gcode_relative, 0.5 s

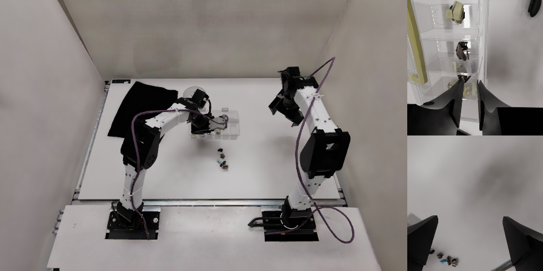R 388 -316 166, 29 -29 -91, -70 -71 1, 86. L 393 35 56, 15 -42 -89, -98 4 -18, 19. Camera -183 23 954, 52 1 -85, 0 -100 -1

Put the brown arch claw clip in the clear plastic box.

T1 G91 G1 X0.0 Y0.0 Z0.0 A0.0 B0.0 C0.0 S85.7
T2 G91 G1 X-1.1 Y-1.4 Z-0.1 A-0.2 B-0.2 C-0.3 S12.0
